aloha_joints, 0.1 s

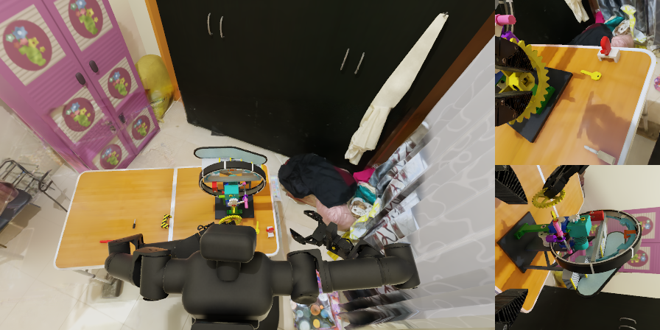R joints 11 -104 60 -113 -53 -59 5, 301 -275 328, 61 75 -26, 77 -64 0, 105. L joints -27 51 -79 -138 -81 20 -65, 310 27 211, 52 -33 -79, -25 82 -51, 24. Camera -142 -42 1521, 52 -1 -85, 2 -100 2
[-0.473, 0.897, -1.380, -2.404, -1.421, 0.352, -1.134, 0.23, 0.192, -1.818, 1.043, -1.974, -0.921, -1.035, 0.092, 1.00]

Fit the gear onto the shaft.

[-0.541, 0.856, -1.416, -2.385, -1.469, 0.230, -1.199, 0.00, 0.192, -1.818, 1.043, -1.974, -0.921, -1.035, 0.092, 1.00]
